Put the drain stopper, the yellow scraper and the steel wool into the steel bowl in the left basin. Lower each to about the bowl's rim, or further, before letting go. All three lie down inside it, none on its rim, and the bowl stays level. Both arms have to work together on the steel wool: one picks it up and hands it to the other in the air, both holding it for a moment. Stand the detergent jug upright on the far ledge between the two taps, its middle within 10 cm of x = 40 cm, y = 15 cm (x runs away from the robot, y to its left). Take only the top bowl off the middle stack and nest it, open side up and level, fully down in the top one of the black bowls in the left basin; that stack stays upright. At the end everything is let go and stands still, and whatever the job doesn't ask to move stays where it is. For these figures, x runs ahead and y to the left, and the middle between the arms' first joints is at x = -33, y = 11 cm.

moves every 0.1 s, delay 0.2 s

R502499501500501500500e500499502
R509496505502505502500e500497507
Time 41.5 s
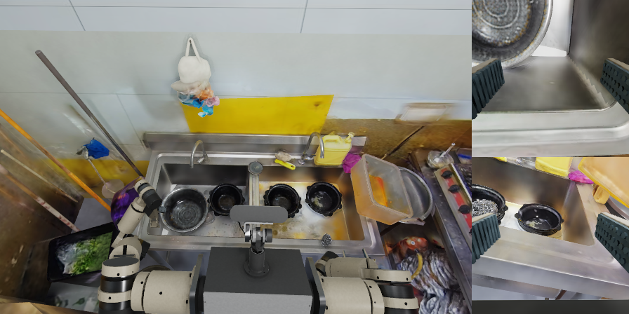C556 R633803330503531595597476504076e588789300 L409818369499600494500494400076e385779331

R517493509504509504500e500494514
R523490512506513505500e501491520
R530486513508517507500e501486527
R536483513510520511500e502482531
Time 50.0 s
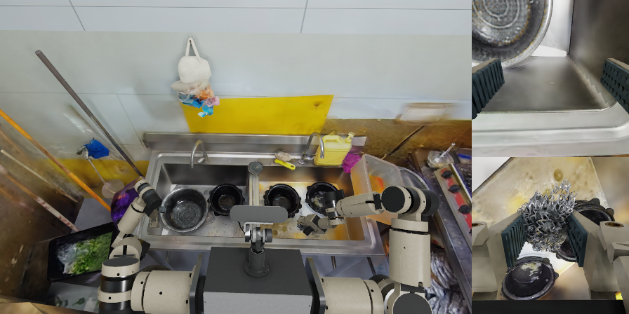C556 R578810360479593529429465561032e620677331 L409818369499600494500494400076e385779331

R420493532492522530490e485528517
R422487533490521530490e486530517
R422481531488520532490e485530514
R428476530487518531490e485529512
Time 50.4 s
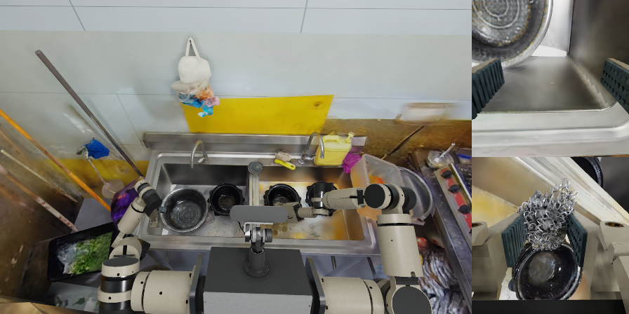C556 R543807376450580533475450583032e614688339 L409818369499600494500494400076e385779331

R435472528487516530490e487529510
R443469525487515529490e487527508
R452469522487512527490e488525506
R461470520488510525490e489523505
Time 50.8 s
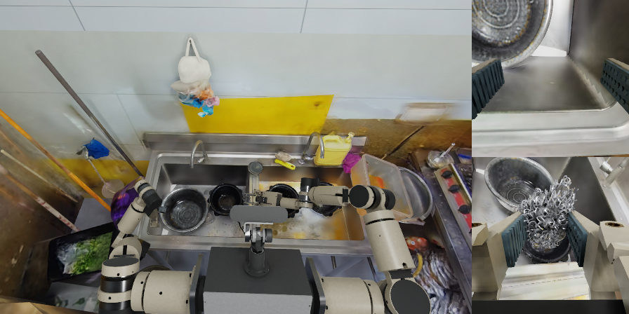C556 R510794391424552539526469592032e608702344 L409818369499600494500494400076e385779331

R470474517490508521490e491520503
R478479513492506517490e493516502
R486484509494504512490e495511501
R492491505496502507490e497506500
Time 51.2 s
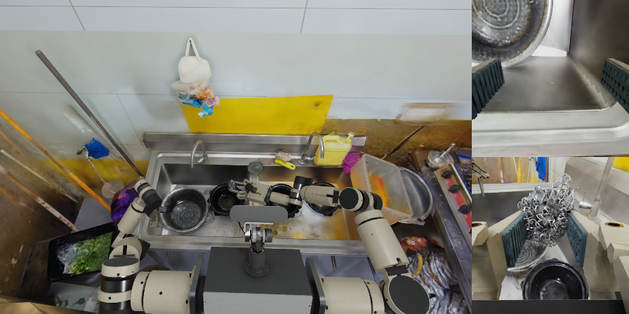C556 R497783399415532543542492590032e604710346 L409818369499600494500494400076e385779331

R497497502498501503490e499502500
hold
hold
hold
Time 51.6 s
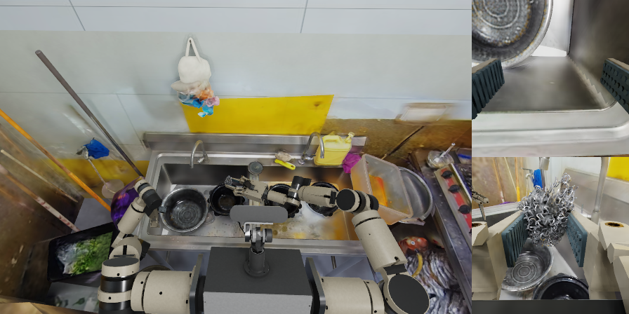C556 R494779401414526544545500589032e603713346 L409818369499600494500494400076e385779331

hold
L502500501500501499500e500500500
L509501504501504497500e500500500
L517502507502509494500e501501500
L525501510503513490500e501501499
L532500512505515488500e501501499
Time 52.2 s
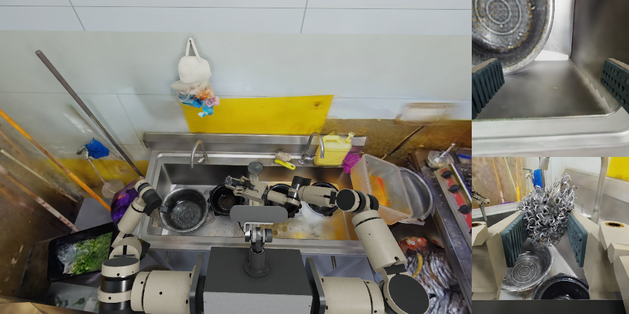C556 R494779401414526544545500589032e603713346 L412818370502600495494495400076e386779331

L537499514507518486500e501501499
L543496515508520484500e502501499
L547491516510520483500e502501500
L550487516513521482500e502501500
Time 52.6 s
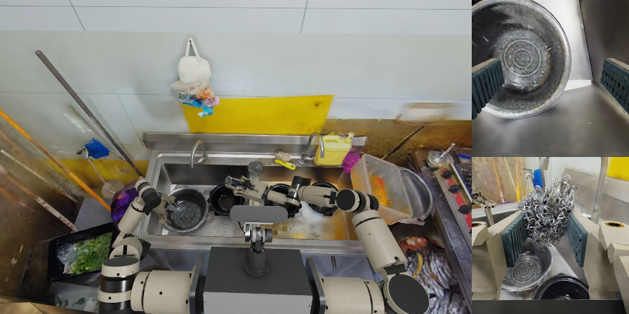C556 R494779401414526544545500589032e603713346 L428818375522597500469507405076e386779331

L551482517515521482500e502501500
L551477517516521482500e503500501
L548473517517519482500e503501501
L546468517519517481500e502501500
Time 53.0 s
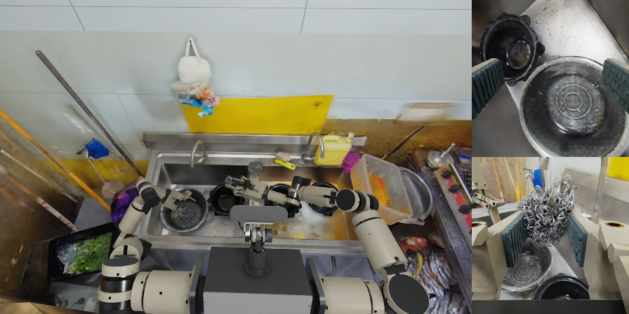C556 R494779401414526544545500589032e603713346 L451811382551586507446538425076e387780331

L541465517520515482500e502502499
L535464516520512484500e502501500
L530463515519509485500e502501500
L525465514518507487500e502501500
